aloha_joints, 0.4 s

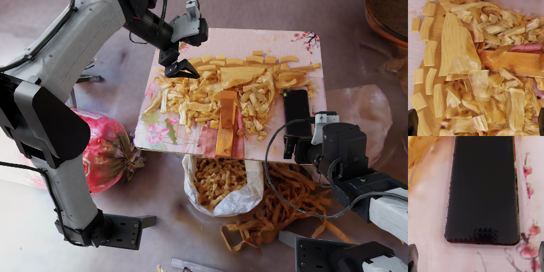R joints 21 76 24 3 9 12, 302 -223 40, 67 9 -74, 11 -99 -3, 98. L joints -14 126 122 -68 37 67, 450 94 172, 9 -65 -75, -100 -8 -5, 97. Camera 90 10 611, 32 8 -94, 11 -99 -5
[-0.246, 2.206, 2.124, -1.179, 0.654, 1.162, 0.99, 0.361, 1.323, 0.420, 0.060, 0.149, 0.206, 0.99]

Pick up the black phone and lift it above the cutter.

[-0.246, 2.206, 2.124, -1.179, 0.654, 1.159, 1.00, 0.361, 1.292, 0.417, 0.107, 0.173, 0.216, 1.00]
